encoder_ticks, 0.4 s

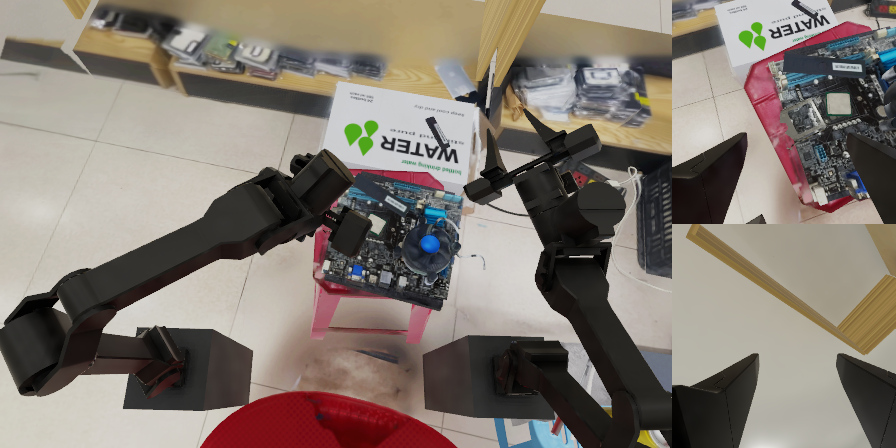R joints 2 56 26 33 -16 143, 347 -245 263, 95 31 3, -23 76 -61, 53. L joints -53 85 69 -43 -12 -20, 252 34 156, 47 -27 -84, -48 -87 1, 67. Camera -36 11 840, 35 0 -94, 2 -100 1
2071,2688,2340,2419,1865,3674,53,1448,3013,2830,1555,1908,1815,67

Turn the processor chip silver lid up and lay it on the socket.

done
